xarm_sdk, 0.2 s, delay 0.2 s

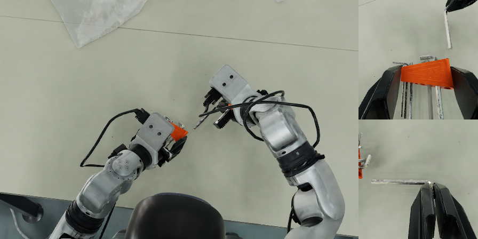R 355 -40 70, 30 51 -81, 84 -54 -3, 4. L 291 49 60, 71 -45 -54, -53 -85 1, 50. Camera -1 -10 1048, 31 5 -95, 15 -99 0
right.set_servo_cartesian([355.2, -39.6, 69.6, -178.2, -36.2, 56.0])
right.set_gripper_position(37)
left.set_servo_cartesian([291.3, 48.7, 60.0, 179.2, -57.1, -31.6])
left.set_gripper_position(518)

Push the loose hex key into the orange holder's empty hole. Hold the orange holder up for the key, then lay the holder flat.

right.set_servo_cartesian([357.6, -38.0, 74.7, -178.8, -36.9, 56.4])
right.set_gripper_position(0)
left.set_servo_cartesian([291.3, 45.8, 61.9, 179.3, -57.8, -31.9])
left.set_gripper_position(88)
